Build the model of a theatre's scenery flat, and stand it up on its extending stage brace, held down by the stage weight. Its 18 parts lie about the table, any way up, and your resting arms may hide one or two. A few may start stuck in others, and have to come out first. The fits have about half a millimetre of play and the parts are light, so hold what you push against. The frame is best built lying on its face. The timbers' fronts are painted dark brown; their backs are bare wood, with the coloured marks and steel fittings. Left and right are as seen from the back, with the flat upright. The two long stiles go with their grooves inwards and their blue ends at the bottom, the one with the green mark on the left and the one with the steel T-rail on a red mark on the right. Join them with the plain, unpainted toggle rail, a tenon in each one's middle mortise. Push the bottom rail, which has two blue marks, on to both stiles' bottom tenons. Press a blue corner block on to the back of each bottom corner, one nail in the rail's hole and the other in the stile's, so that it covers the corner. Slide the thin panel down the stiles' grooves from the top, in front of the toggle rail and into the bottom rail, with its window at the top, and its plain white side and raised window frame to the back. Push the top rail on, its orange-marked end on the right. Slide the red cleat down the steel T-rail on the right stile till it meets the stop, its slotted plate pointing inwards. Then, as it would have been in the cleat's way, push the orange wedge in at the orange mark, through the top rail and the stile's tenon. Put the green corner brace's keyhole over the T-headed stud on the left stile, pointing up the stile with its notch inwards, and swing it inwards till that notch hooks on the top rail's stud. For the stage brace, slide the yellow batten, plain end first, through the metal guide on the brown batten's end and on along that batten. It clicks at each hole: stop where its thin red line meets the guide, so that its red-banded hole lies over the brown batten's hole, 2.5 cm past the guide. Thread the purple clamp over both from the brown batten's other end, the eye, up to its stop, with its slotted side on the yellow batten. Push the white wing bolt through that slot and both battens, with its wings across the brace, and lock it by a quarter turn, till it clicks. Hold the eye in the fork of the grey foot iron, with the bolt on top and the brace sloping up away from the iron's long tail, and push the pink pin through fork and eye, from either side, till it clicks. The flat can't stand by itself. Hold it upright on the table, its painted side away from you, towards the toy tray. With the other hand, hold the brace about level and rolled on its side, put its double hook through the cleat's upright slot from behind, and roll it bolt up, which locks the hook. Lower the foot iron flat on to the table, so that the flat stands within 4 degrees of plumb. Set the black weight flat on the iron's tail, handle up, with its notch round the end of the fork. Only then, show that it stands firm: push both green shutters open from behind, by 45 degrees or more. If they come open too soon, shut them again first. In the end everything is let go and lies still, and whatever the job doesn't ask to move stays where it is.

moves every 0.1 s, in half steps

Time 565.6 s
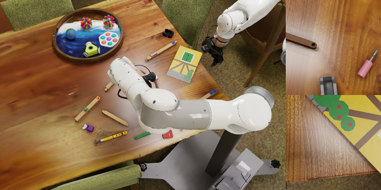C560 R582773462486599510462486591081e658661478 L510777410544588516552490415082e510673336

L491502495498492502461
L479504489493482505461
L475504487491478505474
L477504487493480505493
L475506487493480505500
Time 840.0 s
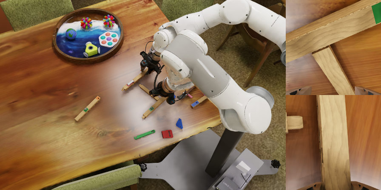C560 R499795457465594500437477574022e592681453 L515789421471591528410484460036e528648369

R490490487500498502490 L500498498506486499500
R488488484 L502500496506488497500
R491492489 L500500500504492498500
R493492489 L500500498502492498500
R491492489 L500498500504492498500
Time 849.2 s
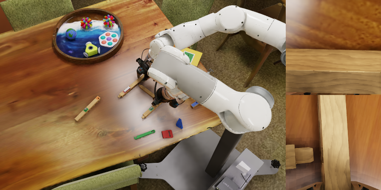C560 R494801451464593500436475572022e589691450 L514802422467589532431500428018e519665370

R500500500
hold
hold
hold
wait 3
L500498500502500502490
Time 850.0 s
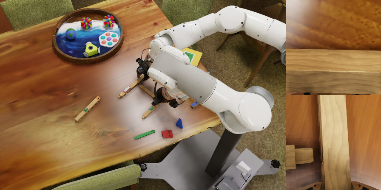C560 R494801451464593500435476572022e589691450 L514802422467589532431500428018e519665371

L500498500503498504490
L502500498505500505490
L502498498505500505490
hold
hold
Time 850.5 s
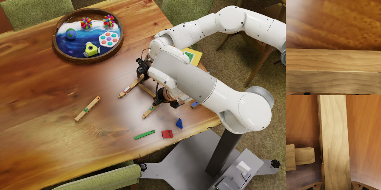C560 R494801451464593500435476572022e589691450 L514801423464587535431500427018e519666372

hold
hold
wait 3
R502500498
hold
R502500496500498500490
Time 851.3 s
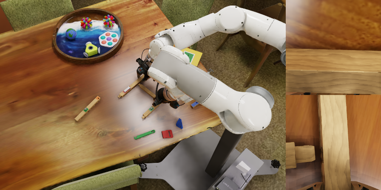C560 R494801451465593500435476572022e589691450 L514801422463586535431500427018e519666372

R503500494
R503498494498496500490
R503498494
R502498496
R502498496
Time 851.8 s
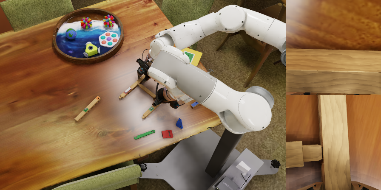C560 R495801450465594499434476571022e590690450 L514801422463586535431500427018e519666372

R500498496
R503498494
R503498494
R503498492
R501498492
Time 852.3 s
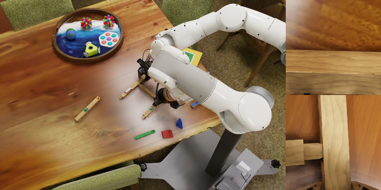C560 R495801450465594499434476571022e590689451 L514802422464587535431500427018e519666372

R503500490
R503500490
R503498488
R500500500500500500490
hold
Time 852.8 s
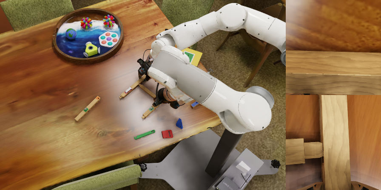C560 R495801450464593499434475571022e590689451 L514802422464587534431500427018e519666372

hold
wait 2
R500500496
R499498494498498500490
R499498492
R499500492496496502490
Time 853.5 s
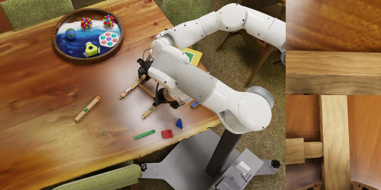C560 R495800450464593499433475570022e590689451 L514802422464587534431500427018e519666372

R499500490
R501500490
R503500488
R503500488
R506500487
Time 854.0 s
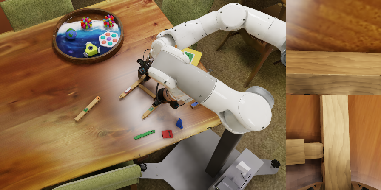C560 R495800450463593498433475570022e591689452 L514802422463587534431500427018e519666372

R506500485
R506500485
R506502483
R508502483
R508502481
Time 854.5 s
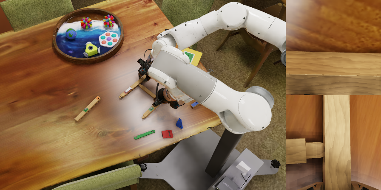C560 R496800450463593499433474570021e591688452 L514802422464587534431500427018e519666372

R500500500500500500490
hold
hold
hold
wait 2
R498500496498498500490
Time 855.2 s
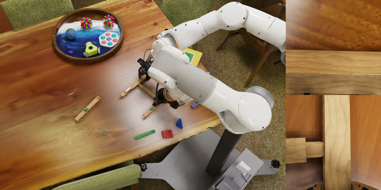C560 R495800450463593499433474570021e591689452 L514802422464587534431500427018e519666372

R496502498498496500490
R496502498498496498490
R494502497498496498490
R496502498
R496500500498498500490
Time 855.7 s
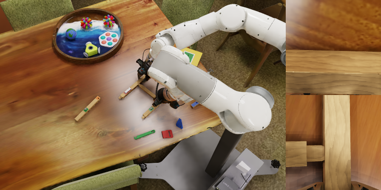C560 R495800449464593496431476568021e590690451 L514802422463586534431500427018e519666372

R496500502498496500490
R494500503
R495500505
R498500504
R498500504
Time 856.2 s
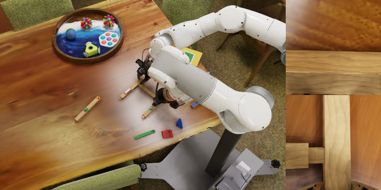C560 R494801449465593495430477567021e590691450 L514801422463586534431500427018e519666372

R498500504
R498500504
R498500504
R498500504
R498500504
R500500502
hold
R502500500
hold
R504500500
R504500498
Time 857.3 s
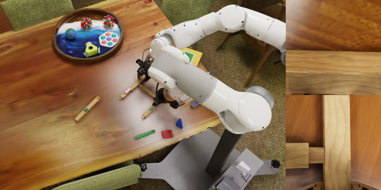C560 R494801449464593495429476567021e590690451 L514801422463586535431500427018e519666372

R504500497
R504500497
R505500495
R505500495
R505500495
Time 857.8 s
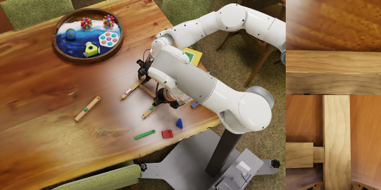C560 R495801448464593495430476567021e590689451 L514802422464586535431500427018e519666372

R505500495
R505500495
R505500495
R505500495
R505500495
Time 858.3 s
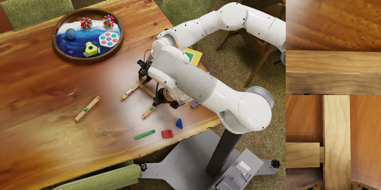C560 R496801447464593495430476567021e591689452 L514802422464586535431500427018e519666372

R505500495
R505500495
R505500495
R505500495
R505500495
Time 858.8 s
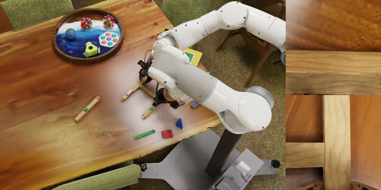C560 R497801447464593496430476567021e591688453 L514802422464586535431500427018e519666372

R505500495
R505500495
R503500494
R503500494
R503500494
R503500494
R503500494
R503500494
R500500500
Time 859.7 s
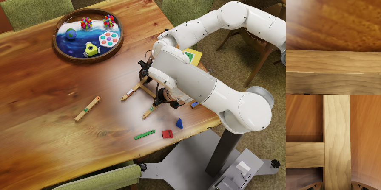C560 R497801447464593496430476567021e591688453 L514802422464587535431500427018e519666372

hold
hold
hold
hold
L498500500500500500514
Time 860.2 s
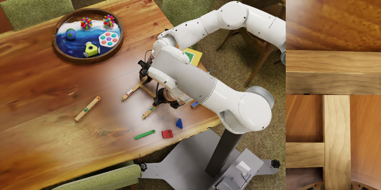C560 R497801447464593495430477567021e591688453 L514802422464586535431500427019e519666372

L500500498500500500513
L500502498500500500511
L504502497
L504502497
L504502497
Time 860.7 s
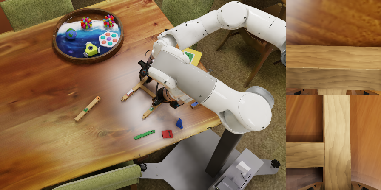C560 R497801447464593495430477567021e591688453 L514801422463586535431500427030e519666372

L502502496
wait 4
R500500500
R502500498
R502500496
R504502497
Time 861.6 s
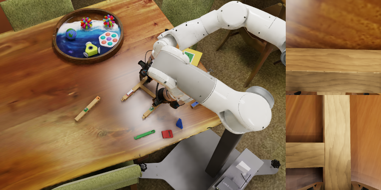C560 R497801447464593495430476567021e591688453 L514802422464586535431500427030e519666371

R504502497
R504502497
R504502497
R504502497
R504502497
R504502497
R504502497
R504502497
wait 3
R502500498500502500514
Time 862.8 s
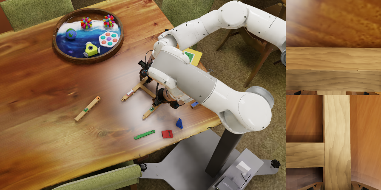C560 R498801446464593495430476567022e591688453 L514802422464586535431500427030e519666371

R502500498500502500511
R500500498500500500508
R498500502
R498500504
R498498502
R500498502
R500500502
hold
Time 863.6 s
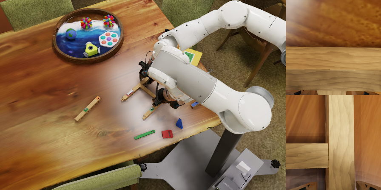C560 R498801446464593495430477568031e592687454 L514802422464586535431500427030e519665371

hold
R506470503 L509472493
R513440506 L518442486
R510446501502496500500 L510446487498500498500
R511472495502492500500 L505464491498500496500
R513488492502492498500 L499468494498500496500
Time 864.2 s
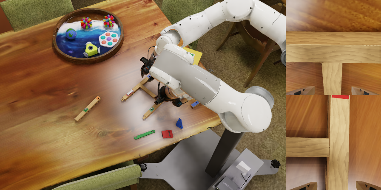C560 R501792446464593495428476565031e594679456 L517792419466588534431501428030e520657365

R510486499502492498500 L499470492499500494500
R510486497502492498500 L497470494498500496500
R510486499504492500500 L499470490498500496500
R510488499504492500500 L499470492498500496500
R508492499502492500506 L497472490497500494500
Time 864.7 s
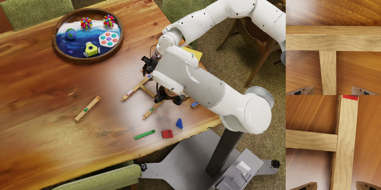C560 R503789445465594495423474559032e595676456 L517785416471590532430502429030e521649356

R508496499502492498506 L497472490497500492500
R510498499502492498500 L495472489497500492500
R508498497504492500500 L495472489497500492500
R508498497504492498500 L493472489497500492500
R508498497502492498500 L493470489497502492500
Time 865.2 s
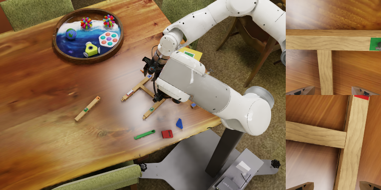C560 R505789445466594495419474553037e596674456 L518779413480594528429506430030e524644347

R506498499502494500500 L493476495
R508500499502494500500 L491476495498498496500
R508500499504492500500 L495476489495500491500
R508498499504492498500 L491470493497500492500
R508498499502492498500 L491470493497500492500
